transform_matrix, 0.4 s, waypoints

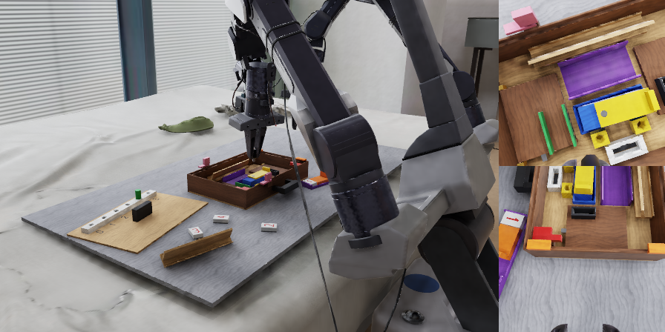R 338 -160 129, 1 26 -97, 100 -2 0, 23. L 324 74 117, 12 -5 -99, -34 -94 1, 11. Camera -256 941 436, 54 -78 -32, -82 -57 0
right matrix: 0.019 1.000 0.008 0.338 0.966 -0.020 0.256 -0.160 0.256 0.003 -0.967 0.129; gripper: 0.023
left matrix: 0.934 -0.337 0.118 0.324 -0.333 -0.941 -0.052 0.074 0.129 0.009 -0.992 0.117; gripper: 0.011

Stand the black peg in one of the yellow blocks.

right matrix: 0.019 1.000 0.009 0.338 0.966 -0.021 0.256 -0.160 0.256 0.004 -0.967 0.129; gripper: 0.022
left matrix: 0.940 -0.317 0.129 0.320 -0.314 -0.949 -0.043 0.066 0.136 0.000 -0.991 0.089; gripper: 0.000
